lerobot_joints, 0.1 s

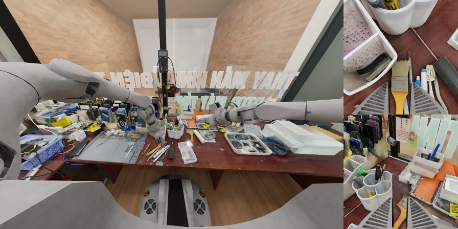R joints 21 -79 -128 -119 87 -14 -9, 382 -183 207, 69 42 -58, 52 -85 0, 25. L joints -16 29 130 -82 -112 43 5, 319 117 36, 18 -16 -97, -64 -76 1, 37. Base. Camera -235 25 618, 86 0 -50, 1 -100 0
{"right_j1.pos": 21.0, "right_j2.pos": -78.7, "right_j3.pos": -127.6, "right_j4.pos": -118.6, "right_j5.pos": 86.9, "right_j6.pos": -14.2, "right_j7.pos": -8.7, "right_grip.pos": 21, "left_j1.pos": -16.1, "left_j2.pos": 29.3, "left_j3.pos": 129.7, "left_j4.pos": -81.9, "left_j5.pos": -112.3, "left_j6.pos": 43.4, "left_j7.pos": 5.0, "left_grip.pos": 31, "forward.pos": 0.0, "left.pos": 0.0, "turn_left.pos": 0.0}

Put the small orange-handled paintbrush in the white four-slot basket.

{"right_j1.pos": 21.0, "right_j2.pos": -78.7, "right_j3.pos": -127.6, "right_j4.pos": -118.6, "right_j5.pos": 86.9, "right_j6.pos": -14.2, "right_j7.pos": -8.7, "right_grip.pos": 22, "left_j1.pos": -15.0, "left_j2.pos": 28.6, "left_j3.pos": 129.7, "left_j4.pos": -80.7, "left_j5.pos": -111.7, "left_j6.pos": 43.2, "left_j7.pos": 4.5, "left_grip.pos": 31, "forward.pos": -0.1, "left.pos": 0.0, "turn_left.pos": 0.0}
